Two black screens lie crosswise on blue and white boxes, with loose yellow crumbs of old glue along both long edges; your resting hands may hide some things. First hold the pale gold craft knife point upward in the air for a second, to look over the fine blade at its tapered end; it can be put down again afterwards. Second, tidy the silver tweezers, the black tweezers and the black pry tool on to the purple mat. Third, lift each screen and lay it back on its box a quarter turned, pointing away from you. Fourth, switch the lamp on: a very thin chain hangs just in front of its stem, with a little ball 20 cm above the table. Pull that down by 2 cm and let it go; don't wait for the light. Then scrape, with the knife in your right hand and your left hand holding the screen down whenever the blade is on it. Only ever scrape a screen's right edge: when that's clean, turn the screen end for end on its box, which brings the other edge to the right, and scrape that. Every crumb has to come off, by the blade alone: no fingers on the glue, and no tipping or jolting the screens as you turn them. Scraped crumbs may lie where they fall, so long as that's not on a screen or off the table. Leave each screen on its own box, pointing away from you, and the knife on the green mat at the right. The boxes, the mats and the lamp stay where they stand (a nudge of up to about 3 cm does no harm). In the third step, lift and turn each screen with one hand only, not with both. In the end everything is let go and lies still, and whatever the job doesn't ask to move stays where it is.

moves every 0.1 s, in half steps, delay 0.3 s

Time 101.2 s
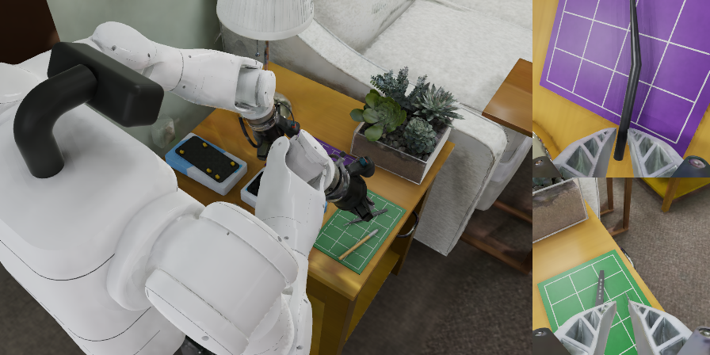C550 R558746438558577527541500409018e503690341 L509766498523593528475533409010e436652443

L516506493504500498492
L514504497
L512506491
L513504494501498498492
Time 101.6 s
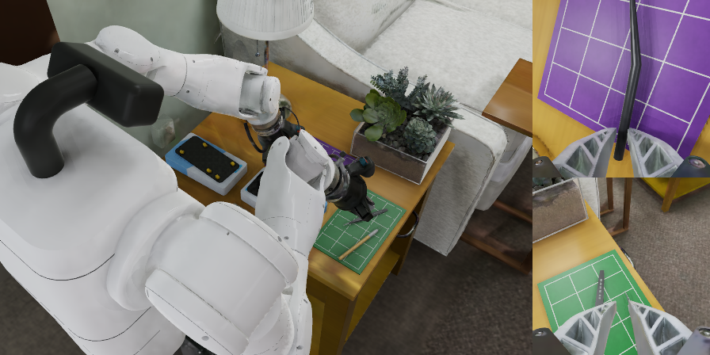C550 R558746438558577527541500409018e503690341 L512767497524592531477536410010e438653442

L509500501
L503500502
L502496504
L503496502
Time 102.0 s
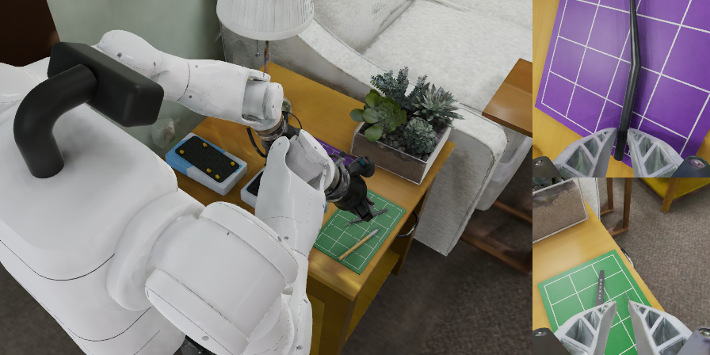C550 R558746438558577527541500409018e503690341 L513768496524592531477537410010e439654441

L503496502
L503496502
L503496502
L503496502
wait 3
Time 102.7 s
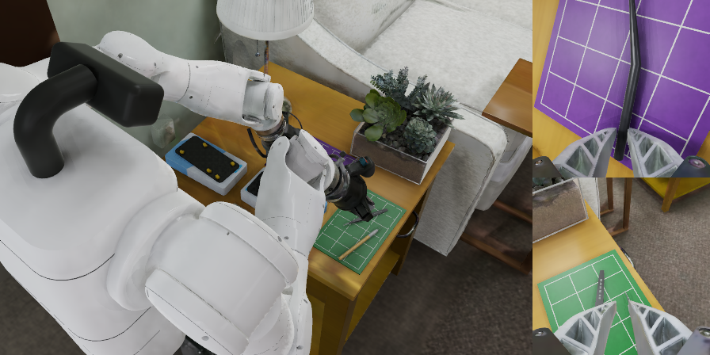C550 R558746438558577527541500409018e503690341 L513768496524592531477537410010e439655440

R498506503502500497513 L500500500500500500514
R497512505502500492513 L500500500500500500512
R495520504501500494508 L485480486498508503509
R495524504 L470460473494518506500
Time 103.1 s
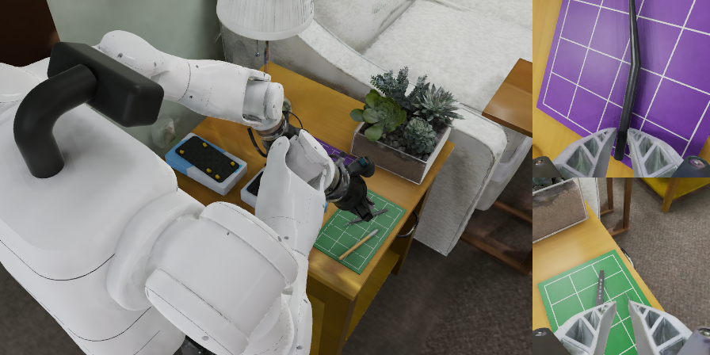C550 R558746439559576527541501409021e503690341 L514768496524592531477537410011e438654441

R496522507499500497500 L456454469494518506500
R497518510500500496500 L450460466494514506500
R496514511 L453468462495514504500
R497516510501498498500 L451470461495512504500
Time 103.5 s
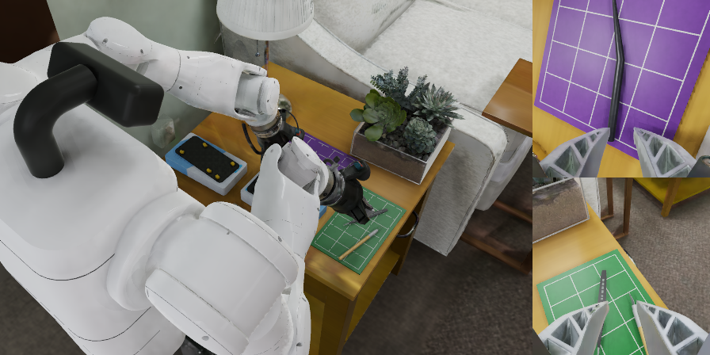C550 R557750440562574527541500409031e503690341 L509762491524593527469533411020e431648446

R497518512502498497500 L446472458495512504500
R498520508 L449472460496512502500
R497520510502500497500 L447474459496510502500
R497518512 L444476457495512504500
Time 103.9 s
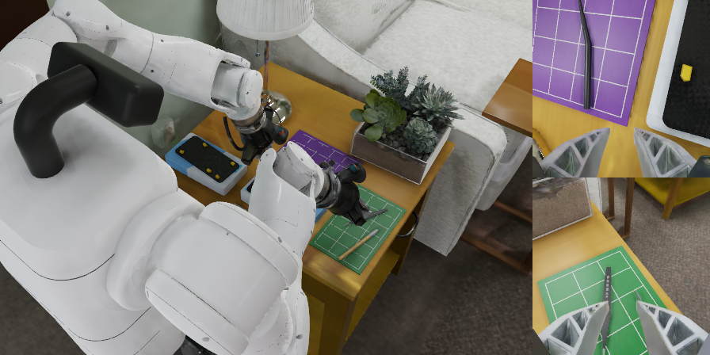C550 R556753441563572528541500409031e502690342 L500756484524595522461530413020e420642450

R496520511 L446478458495512504500
R497518512500500496500 L447480459493512503500e441484497
R498518511 L452482460495512501500e443488494
R497516510 L458486466495508501500
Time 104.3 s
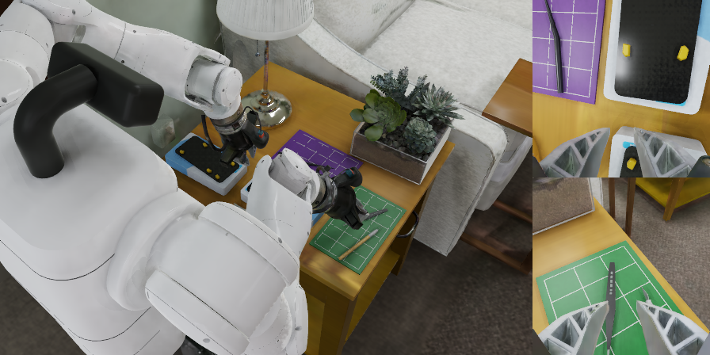C550 R556757443564571529541500409031e502689344 L490751476523596517454526415020e408636451

R499510509501498498500 L465488470496508502500
R499504506 L481492484
R500506504502500497500 L485498486497506501500
R501508505 L481500484496510502500
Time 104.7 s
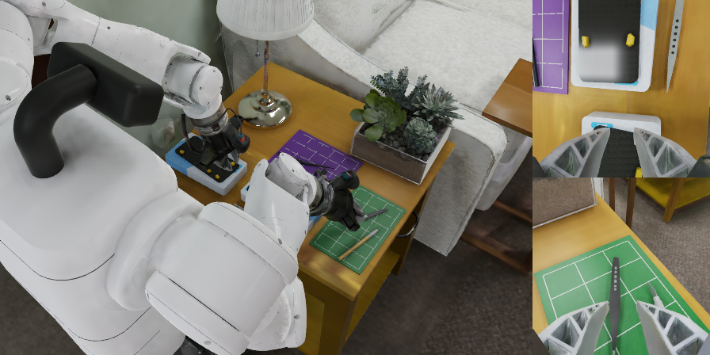C550 R556761445566569529541500409031e501688347 L480747468522597512447522418020e398633451

R498510503 L479500485496510502500
R500504504 L484498488497508501500
R500504504501500498500 L486500489497506501500
R501502505 L487500490497506501500
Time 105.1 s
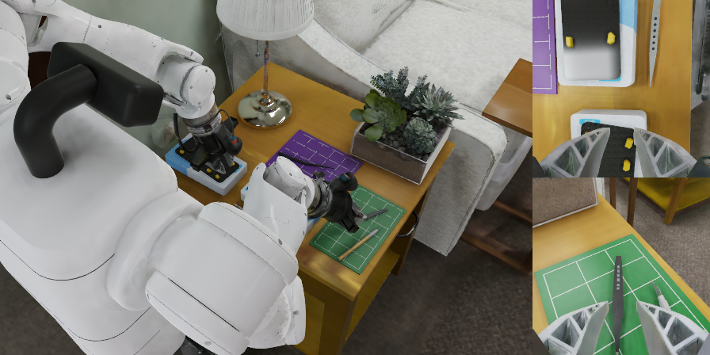C550 R556763445567568530541500409031e501688347 L478747466522597509443521420020e396631450

R500504504 L489500491
R500502504501498498500 L488500493497504501500
R500502504 L489500491496506502500
R501504503 L490500494
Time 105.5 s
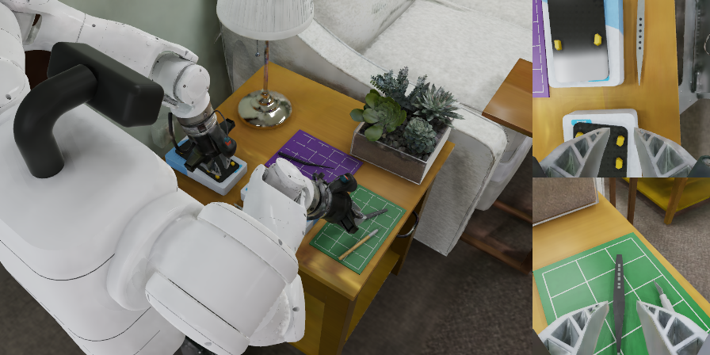C550 R556764445567568530540500408031e501688348 L476746464522597507440519422020e394630450

L494502499
L495502497
L497502498
L497502498
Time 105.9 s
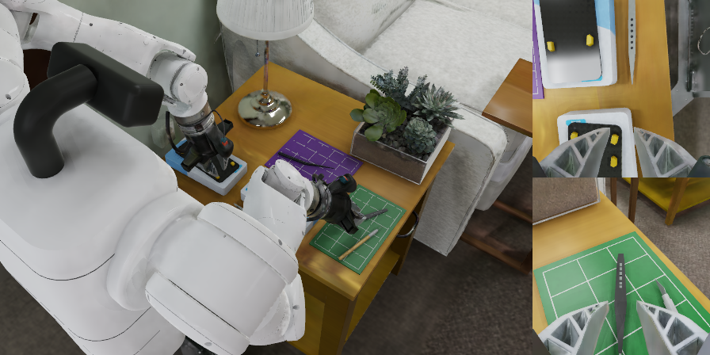C550 R556764446567567530541500409031e501688349 L474746463522597505438518424020e393630450

L497502498
L497502498
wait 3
R502502501
R505506503501502498500
R507506504
R505508503
R507506504
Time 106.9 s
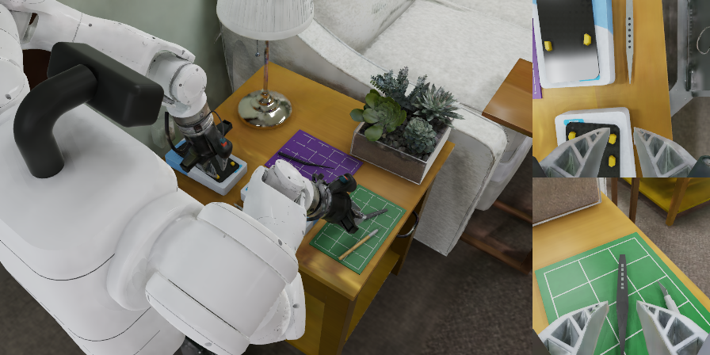C550 R556765446568567530541500409031e501687349 L474746462522598505438517424020e393630449

R508508502
R507506504
R508508502
R507508504
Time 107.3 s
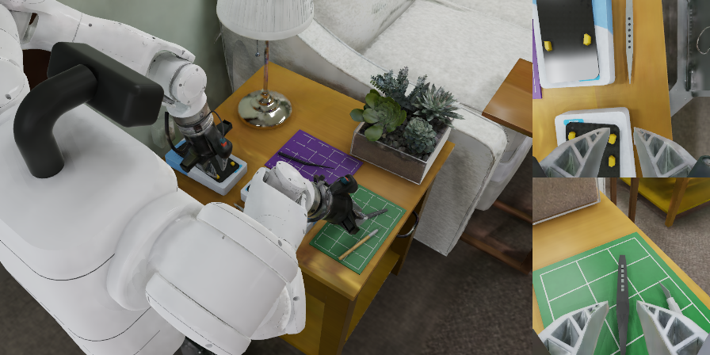C550 R557766447568566530541500409031e501687351 L474746462522598505438517424020e393630449

R508508502
R505506503
R506508501
R504506500
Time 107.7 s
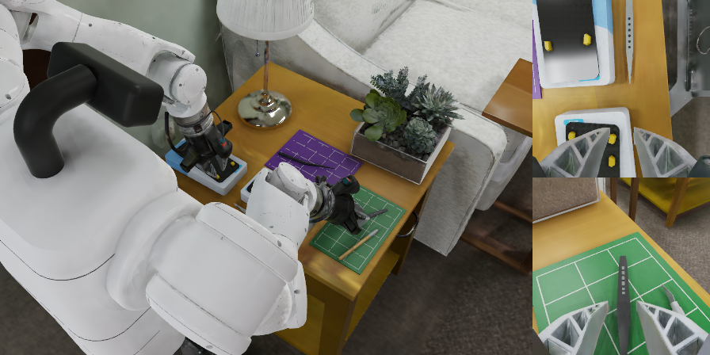C550 R559768448568566531541500409031e502686353 L474746462522598505438517424020e393630449

R503504499
R500504500
R500506500
R500506500
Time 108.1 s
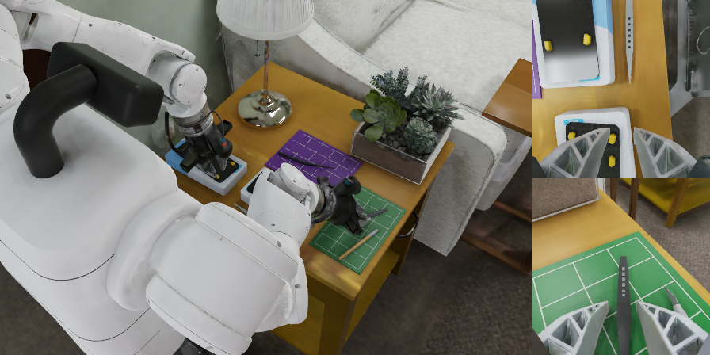C550 R559769448568566531541500409031e502685354 L474746462522598505438517424020e393630449

R501504498
R501504498
R499506497
R499506497
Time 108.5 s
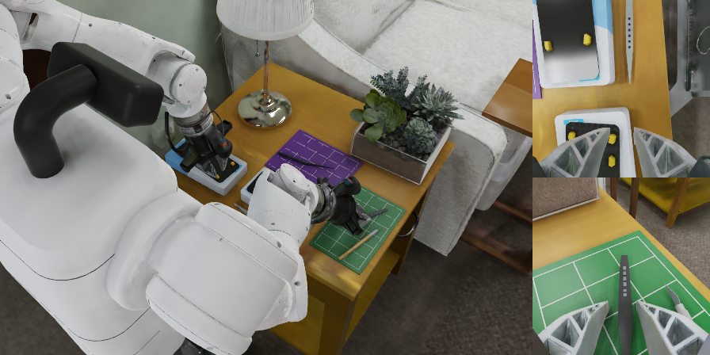C550 R559769448568566531541500409031e502685355 L474746462522598505438517424020e393630449

R500500500
hold
hold
hold
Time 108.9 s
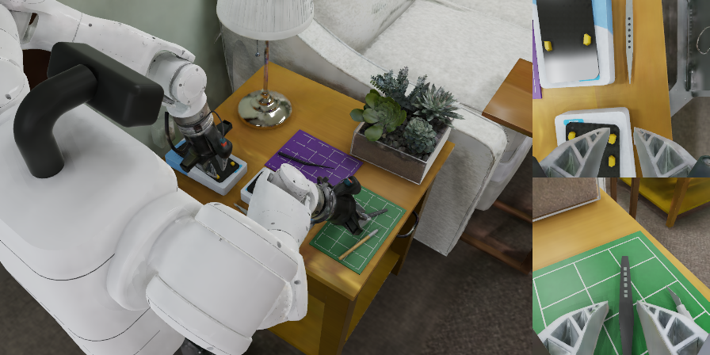C550 R560769449568566531541500409031e502685355 L474746462522598505438517424020e393630449

R501500498500500500469
R501502498500500500469
R501502498500500500482
R501502498500500500492
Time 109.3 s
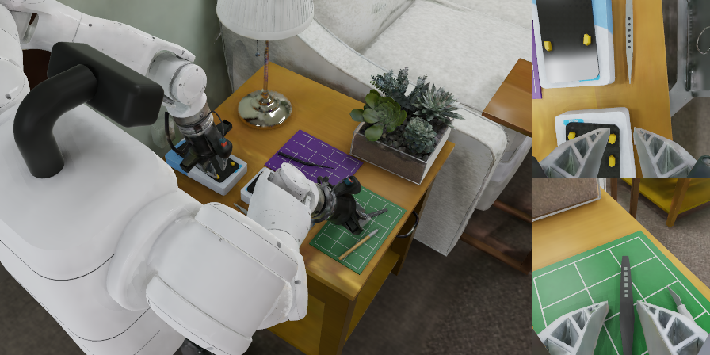C550 R559769449568566531541500409018e502685355 L474746462522598505438517424020e393630449

R501502498500500500492
R501502498500500500492
hold
hold
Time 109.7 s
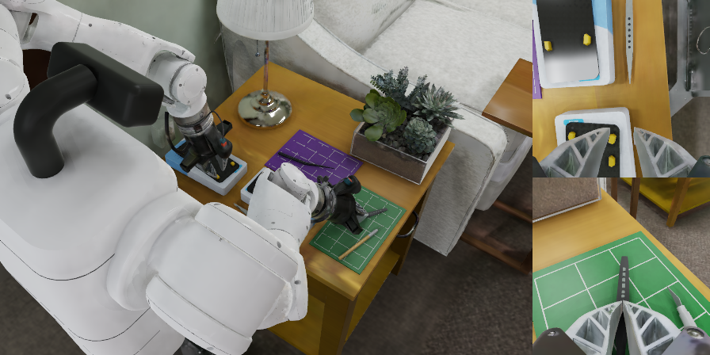C550 R559769449568566531541500409009e502685353 L474746462522598505438517424020e393630449

hold
R485474510502488504492
R470444519504478509492
R471448541508476510492
R477468554508478507492
R477474566507478504492
R487472553508486502492
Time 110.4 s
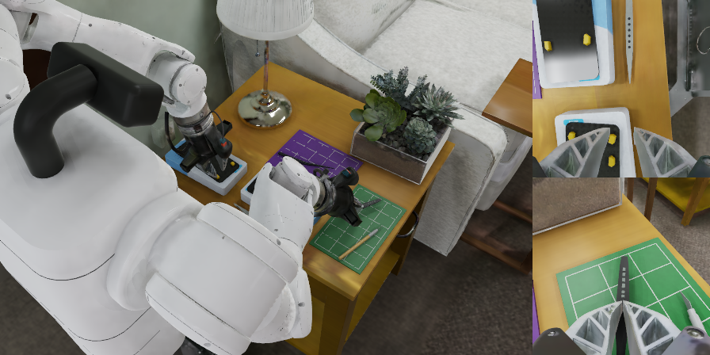C550 R555762453560569541552505414009e504687349 L474746462522598505438517424020e393630449

R490490552507486504492
R487504562507480504492
R488502563506482501492
R490498557506486501492
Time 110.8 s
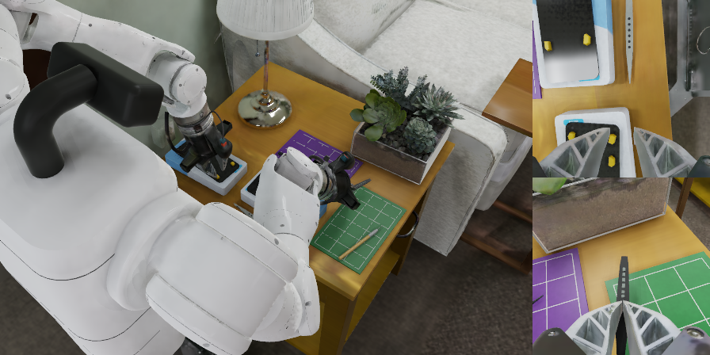C550 R551760464551569551562511422009e507685351 L474746462522598505438517424020e393630449

R492494537504492500492
R497502524504492500492
R494512522506490501492
R499516518504490500492
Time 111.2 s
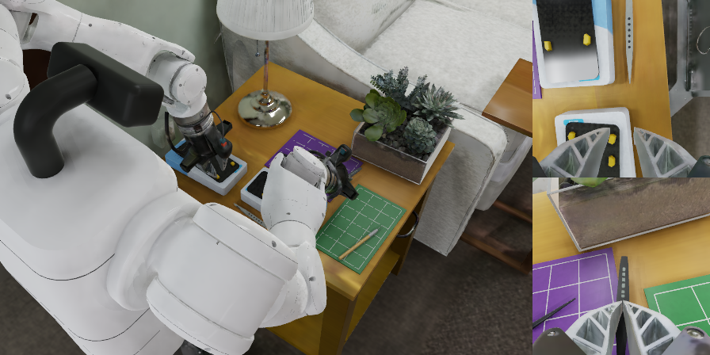C550 R549762473545568557569515429009e508682356 L474746462522598505438517424020e393630449

R500510516503492499492
R498504515503494499492
R495502516503494499492
R496502514503494499492
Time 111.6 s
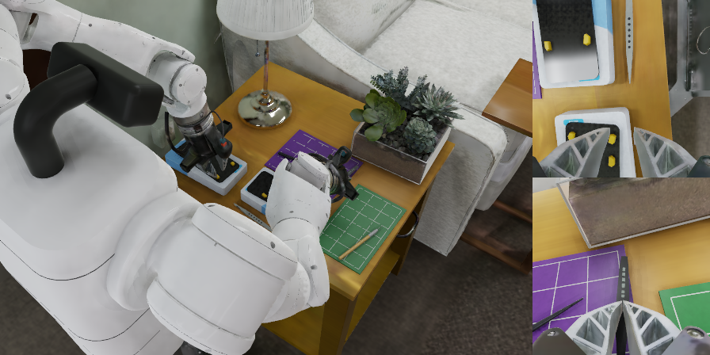C550 R548766475540567562573518434009e509681358 L474746462522598505438517424020e393630449

R497500512
R497500512503496499492
R495500513503494499492
R496498511
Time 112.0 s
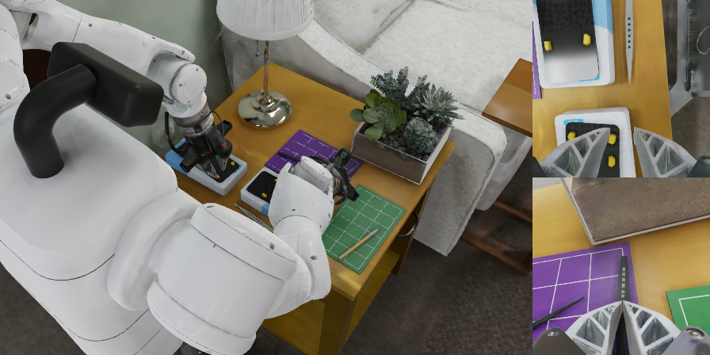C550 R548768476538567564574519436009e509680360 L474746462522598505438517424020e393630449

R498498508
R496496507
R495496504
R495496504
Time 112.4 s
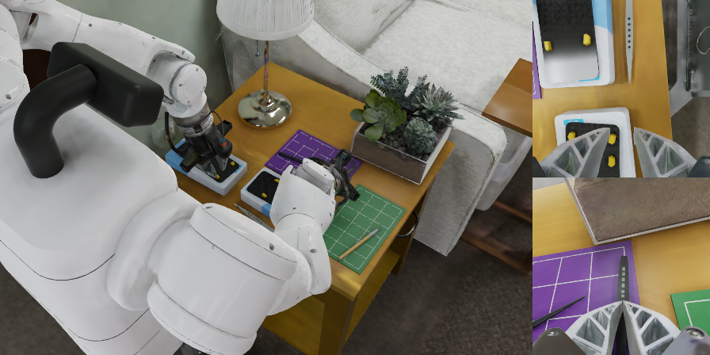C550 R548769478537566565576519438009e510679361 L474746462522598505438517424020e393630449

R497496505
R498496503
R498496503
R498498503
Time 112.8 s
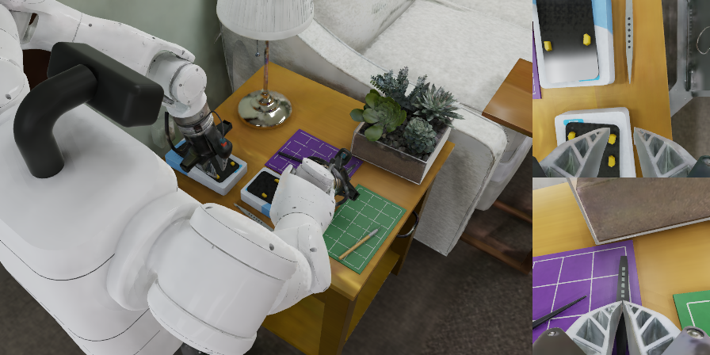C550 R548768478537566566576519438009e509679362 L474746462522598505438517424020e393630449

hold
hold
hold
hold
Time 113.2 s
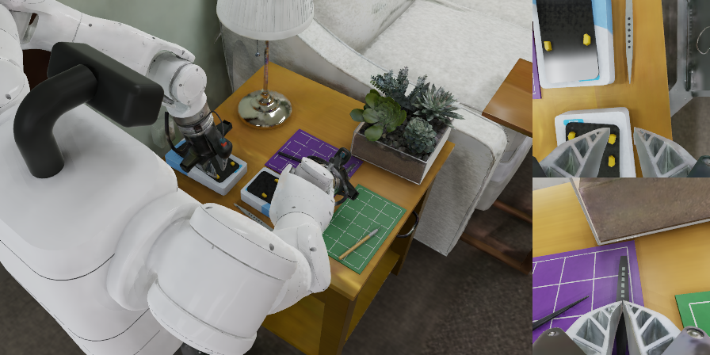C550 R548768478537566566576519438009e509679362 L474746462522598505438517424020e393630449

R500498500500500500515 L508506495501500503496
R500500500500500500515 L515510490501500505500
R503488472498504496511 L523516486501498505500
R504478442495508492500 L525518485502498504500
R499488446496506495500 L519512488
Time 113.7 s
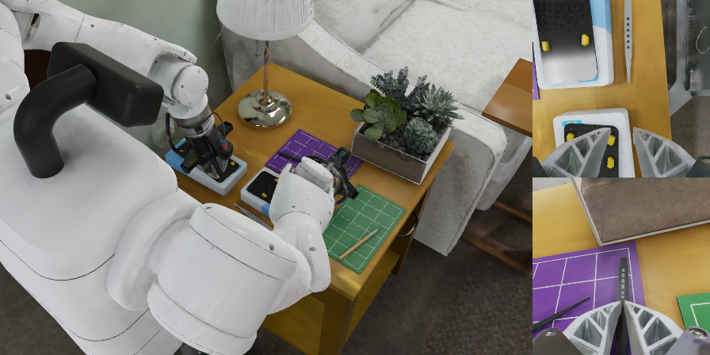C550 R547768478537566566576519438016e509679361 L474747461520598505437517424019e394630450

R500496437497504498500 L518512490501500503500
R503486432497504498500 L520514491
R508484421495506497500 L524516484501498503500
R505494440497504498500 L515512490
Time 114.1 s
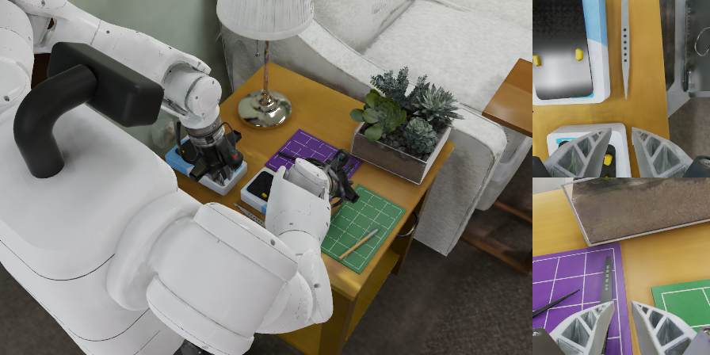C550 R547763470542565563575515435022e510685349 L478750458517598506437515424018e401633451

R503492444498504499500 L518512492
R506486431497504498500 L520516491501498503500
R504484423497504498500 L523518486
R504494442 L518512490
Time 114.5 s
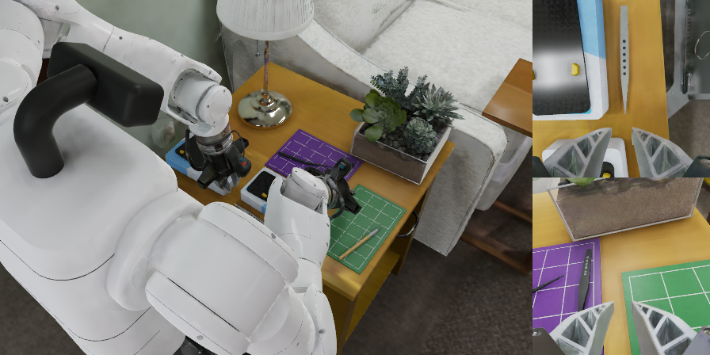C550 R548759459545566561573512433022e511689338 L482753456516599506437515423018e405635451

R503494444497504498500 L516512493501500503500
R505484433498504496500 L520514491
R504482423497504498500 L524518484502498504500
R504492442 L515514490
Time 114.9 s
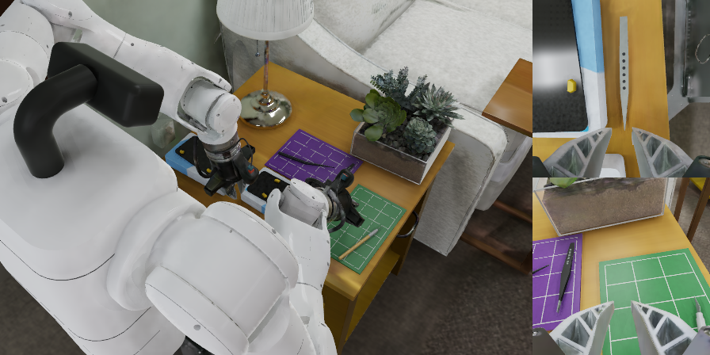C550 R549755447548565559572510431022e511690325 L485756453514599506437514423018e411638451

R503492444497504498500 L516512489
R503484432498504496500 L520516491501500503500
R503484428496504495500 L522518487
R504492442 L515512490
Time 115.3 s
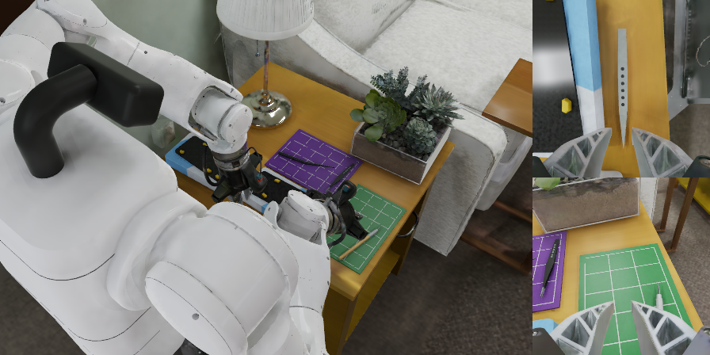C550 R550751436550565557570508429022e511690315 L488759451512599507437513423018e416640451

R504494454497504498500 L510510494501498503500
R505492456498504496500 L512510495
R501494463498504496500 L513510494501498503500
R503496467497504498500e489498479 L507508497e524496498
